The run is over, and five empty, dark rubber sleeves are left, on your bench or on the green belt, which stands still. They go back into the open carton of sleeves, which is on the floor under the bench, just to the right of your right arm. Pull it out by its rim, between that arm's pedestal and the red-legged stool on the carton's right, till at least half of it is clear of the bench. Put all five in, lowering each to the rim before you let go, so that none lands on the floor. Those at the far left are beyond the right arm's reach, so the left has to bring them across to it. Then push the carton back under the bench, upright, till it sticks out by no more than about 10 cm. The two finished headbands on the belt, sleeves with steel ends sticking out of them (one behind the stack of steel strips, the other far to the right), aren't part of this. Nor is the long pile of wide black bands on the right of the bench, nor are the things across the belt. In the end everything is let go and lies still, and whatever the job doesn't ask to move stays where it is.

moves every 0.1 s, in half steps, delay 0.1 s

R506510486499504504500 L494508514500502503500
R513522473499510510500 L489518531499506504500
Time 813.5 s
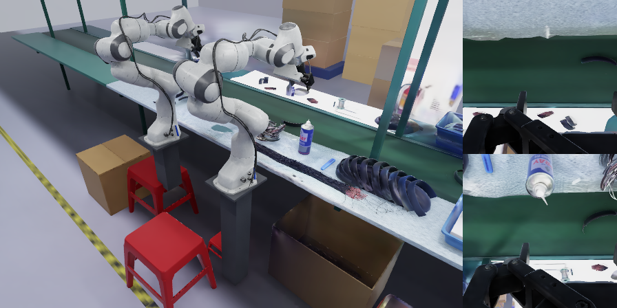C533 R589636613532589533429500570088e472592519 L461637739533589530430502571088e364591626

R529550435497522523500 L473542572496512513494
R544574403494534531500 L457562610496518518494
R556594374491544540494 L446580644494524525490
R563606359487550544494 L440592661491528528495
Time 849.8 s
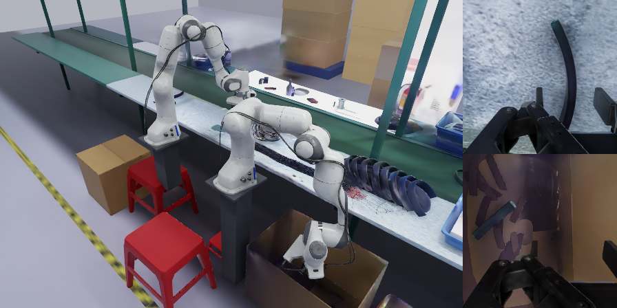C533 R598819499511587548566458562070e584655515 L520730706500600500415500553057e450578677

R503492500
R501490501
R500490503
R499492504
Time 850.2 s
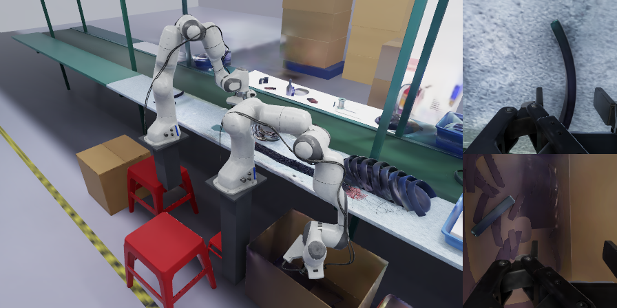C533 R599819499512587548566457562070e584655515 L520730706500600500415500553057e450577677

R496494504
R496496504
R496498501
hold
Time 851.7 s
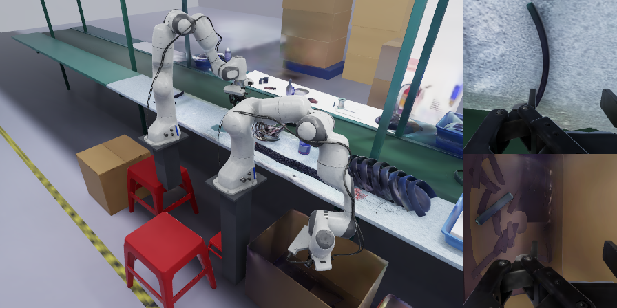C533 R601796493509588547563458565070e584635517 L516713716503600499417503556070e436571678

R491286508507496516500 L355492635499518504500
R490290516507496516500 L355496627499520504500
R490292524506496517500 L354494614497520503500
R491294531506496517500 L351490605499520501500
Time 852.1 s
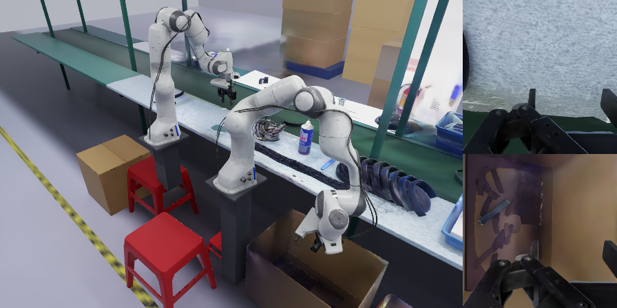C533 R602766491504587549562460567070e580611525 L494712738503600498422503563070e427568681

R491296545504496516500 L345486594497518500500
R493298555504496516500 L338482587497516500500
R493304569500492514500 L333480576497504503500
R493308581499488513500 L329476568499496504500
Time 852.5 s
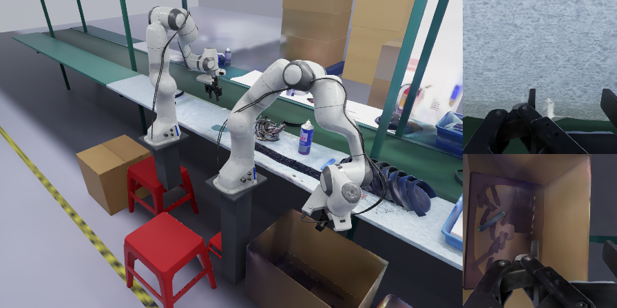C533 R602737496497587550560462570070e570591536 L471711754504600498427504568070e419567684

R492318598491478508500 L324474559500490506500
R491326610486472506500 L322474550500486506500
R491338627483468503500 L317472540499486504500
R491348639483466500500 L315470532499484504500
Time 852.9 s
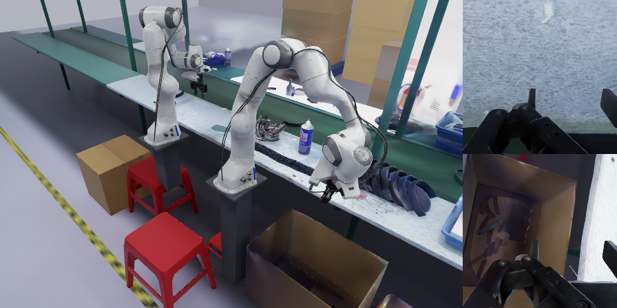C533 R603713510488588545550466580070e551575546 L445709764503600499423503563070e409567683

R489364648483468500500 L313470525499484504500
R488376653484470501500 L312468517499484504500
R485390655483472503500 L320468509499486504500
R487400654483472503500 L326468503499488507500
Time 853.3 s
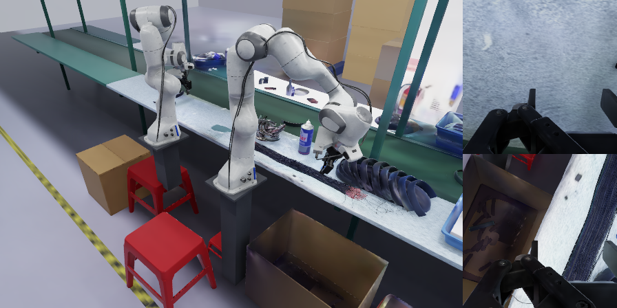C533 R603694534480591536532471590070e526566550 L417706769503600500417502556070e400566679

R485408653483470506500 L363472501497490506500
R485414650482470507500 L394476501497492506500
R484418648480468508500 L435482503497496506500
R484422646480466508500 L460486505496500507500
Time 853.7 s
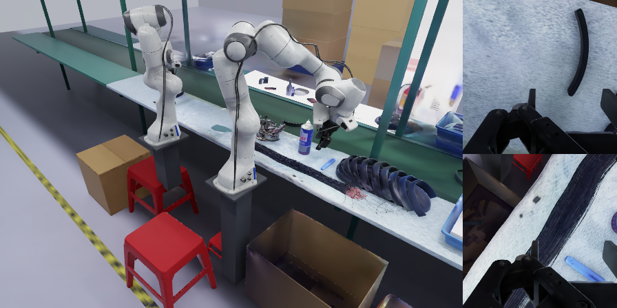C533 R601681562474592528514475596070e511566552 L398704769503600501414502551070e395566674

R482424647480466508500 L475488506496502507500
R485424647480466508500 L477490506496502507500
R482428650482472504500 L477490506496500507500
R481432657484476501500 L477488506496500507500
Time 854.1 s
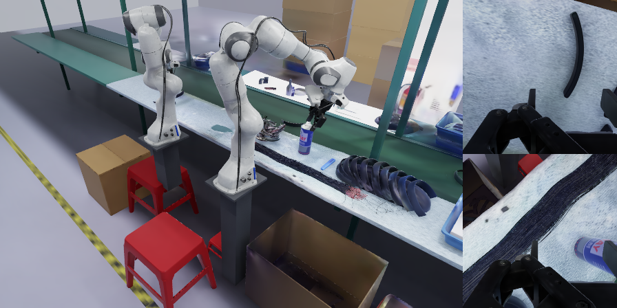C533 R597672587468594515492481598070e508566553 L397703769503600501414502551070e394566674

R468442661487478499500 L479490507496500507500
R457448664487478499500 L486492506
R441466660487476499500 L492498503
R431480658487476499500
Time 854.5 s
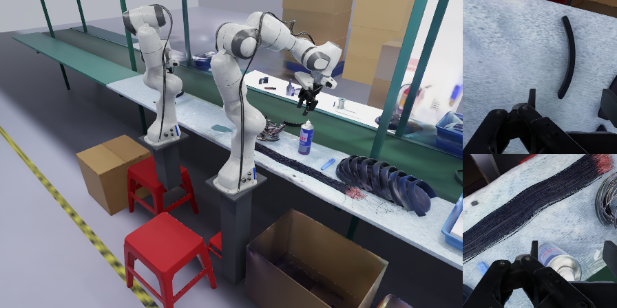C533 R589665612470595505474486596070e508566555 L395702770501600499415501552070e394566674

R423502655487476499500
R423518655487478499500 L500504500
R423536655493478496500
R423546658499476493500
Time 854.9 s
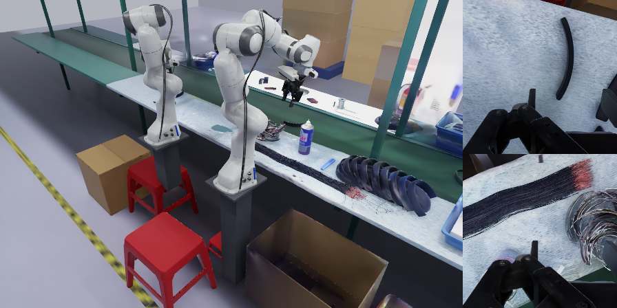C533 R574666634472596496458491590070e509565558 L394702769500600499414501551070e394566674

R420554658503474489500
R417556658506474489500
R413560657507474487500 L503500503
R410562657507474487500 L503500503
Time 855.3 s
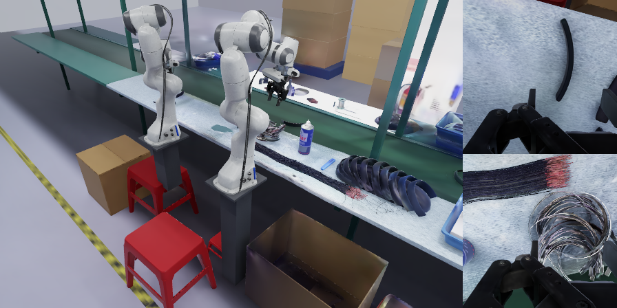C533 R559675656480598495441493581070e513565565 L394702769500600499414501551070e394566674

R410566657507474487500 L503500503
R413570657506474486500
R416576657504474484500
R414580661504474484500
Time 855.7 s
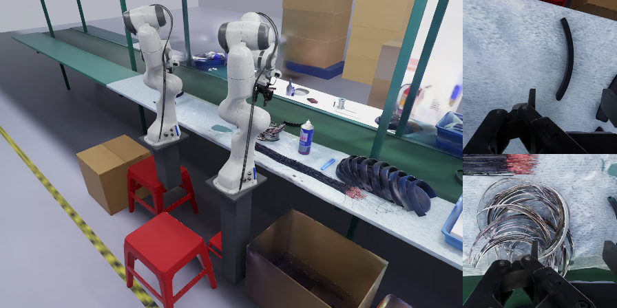C533 R543685676489599498427493568070e517566575 L394702770500600499414501551070e394566674

R417582658503476486500
R417582655503478489500
R440566630501486493500
R460552607500492494500
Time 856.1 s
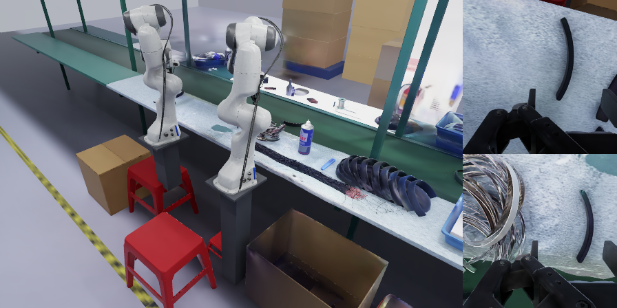C533 R528696694497600499416498555070e524571590 L394702770500600499414501551070e395566675

R487532575
R505516554
R513508538499506496500
R515502530499508496500
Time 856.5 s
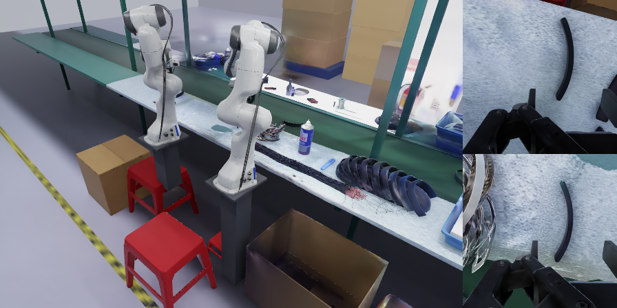C533 R522701702497600500414498550070e527575599 L394702770500600499414501551070e395566675

R515502524499508496500
R515502521499508496500
R511504517499506496500
R507506510497506497500
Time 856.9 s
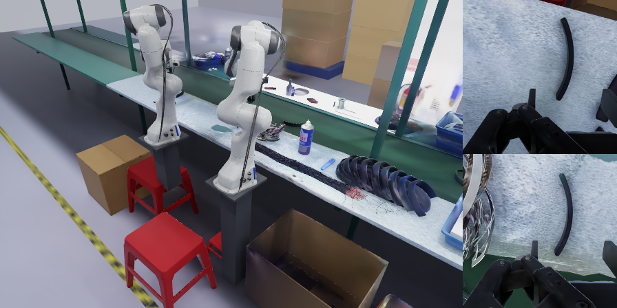C533 R524701704499600501414499552070e528576600 L394702770500600499414501551070e395566675

R504504504
hold
hold
R500496497
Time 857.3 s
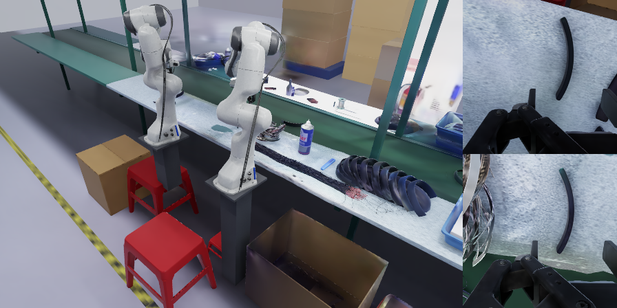C533 R524702706500600499416500554070e529577602 L394702770500600499414500551070e395566675

R500496497
R499498496
R500498497
R500498497
R501498496
R501498496
R501498496
R494512497 L496518499
R489528497 L489536500501502499500
R476572498500502500492 L479574498500506500493
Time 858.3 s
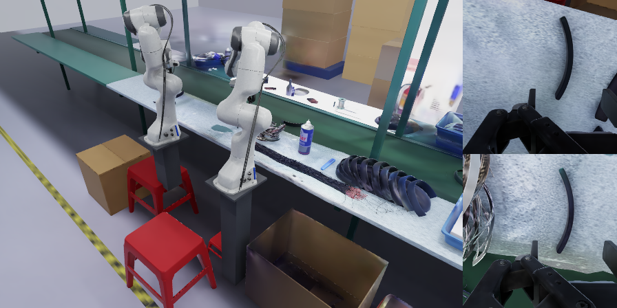C533 R524702706500600499415500553070e529578603 L394703770500600499414500550070e396566676

R463614503501504501492 L472606497500512500493
R467636507503502503494 L473622496497512503494
R475642508 L473626496499510507500
R486616511 L477608497497510511500
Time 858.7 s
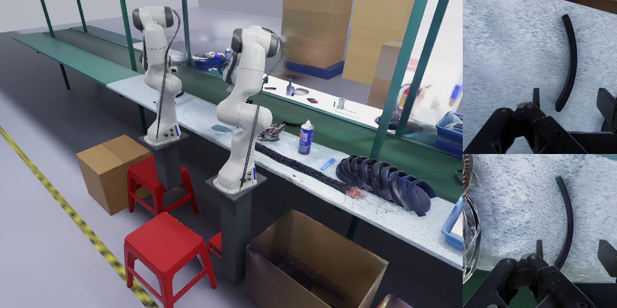C533 R520715704501600498416502554061e529581608 L392715770505600501414503551063e404568688

R493590513 L482592498496510510500
R496558516 L486566500496508507500
R497538517 L487546504497508503500
R496522518 L490526504500506500500
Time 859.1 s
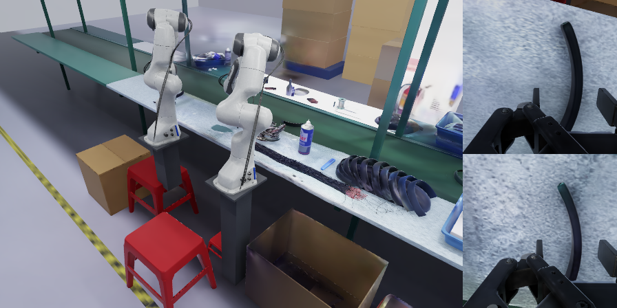C533 R520728703500600498416501554061e531587614 L391728769500600500414500552063e417573702

R496514518 L496512504500506497500
R494510517 L497504503500506497500
R496508516 L501502501500506497500
R494510514504502501460 L503504500499506496460
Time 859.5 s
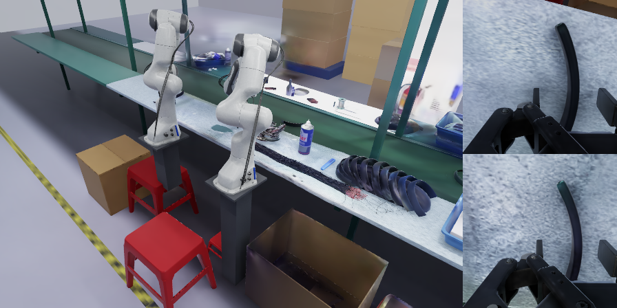C533 R520729704500600498416501554061e531588615 L390730770498600500414499552063e419575705

R496512513504502501460 L501506499499506496460
R497512511503502503460 L501504499500504497460
R497510508501500501460 L501504499500504497460
R500506506501500501462 L503502497499502499460
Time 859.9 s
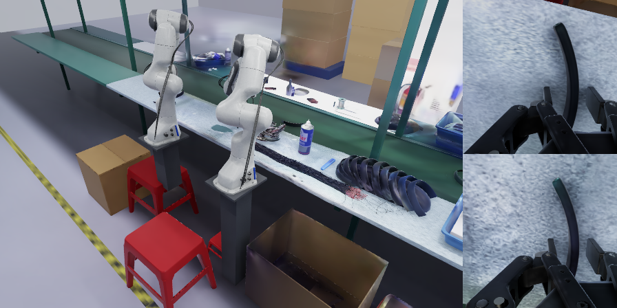C533 R519730705500600499416500555033e531588616 L389730770499600500415500553037e418575705

R500502503500500500472 L503502500499502499468
R500498500500500500482 L501500499499502499478
R500498500500500500492 L501500499499502499487
R499498499500500500492 L501502496499500499493
